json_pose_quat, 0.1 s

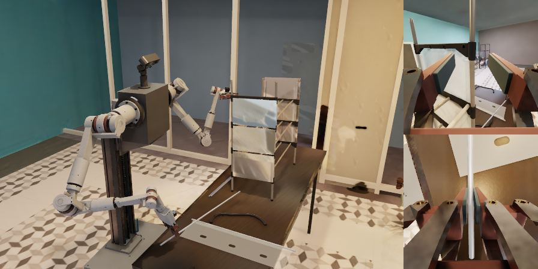R 315 -334 59, 16 39 -91, 92 -39 0, 8. L 402 310 599, 42 -90 14, -90 -43 -5, 50. Camera 944 -1679 1114, -32 88 -34, 94 34 0
{"right": {"position": [0.315, -0.334, 0.059], "rotation": [0.120, -0.813, -0.541, -0.180], "gripper": 0.008}, "left": {"position": [0.402, 0.310, 0.599], "rotation": [0.390, 0.541, -0.367, 0.648], "gripper": 0.050}}

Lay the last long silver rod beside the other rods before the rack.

{"right": {"position": [0.319, -0.338, 0.059], "rotation": [0.134, -0.770, -0.600, -0.172], "gripper": 0.000}, "left": {"position": [0.403, 0.310, 0.599]}}
